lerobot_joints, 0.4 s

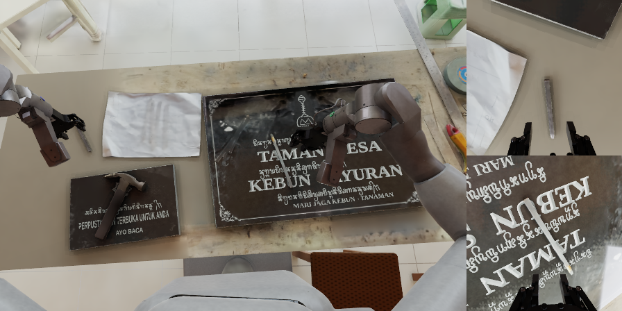R joints 38 55 -44 -99 -15 -45 79, 384 -200 83, 1 38 -93, 29 88 37, 28. L joints -95 54 120 -59 23 -58 -46, 474 448 69, 1 0 -100, -41 91 0, 47. Camera 156 -17 855, 26 0 -96, -6 -100 -2
{"right_j1.pos": 37.9, "right_j2.pos": 55.5, "right_j3.pos": -43.8, "right_j4.pos": -98.6, "right_j5.pos": -14.8, "right_j6.pos": -44.7, "right_j7.pos": 79.5, "right_grip.pos": 39, "left_j1.pos": -95.1, "left_j2.pos": 54.1, "left_j3.pos": 119.9, "left_j4.pos": -59.4, "left_j5.pos": 23.0, "left_j6.pos": -58.1, "left_j7.pos": -46.0, "left_grip.pos": 66}

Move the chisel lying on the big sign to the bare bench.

{"right_j1.pos": 50.0, "right_j2.pos": 54.6, "right_j3.pos": -58.5, "right_j4.pos": -99.6, "right_j5.pos": -15.9, "right_j6.pos": -46.1, "right_j7.pos": 79.7, "right_grip.pos": 40, "left_j1.pos": -99.5, "left_j2.pos": 62.4, "left_j3.pos": 120.7, "left_j4.pos": -76.3, "left_j5.pos": 31.2, "left_j6.pos": -57.2, "left_j7.pos": -43.2, "left_grip.pos": 72}
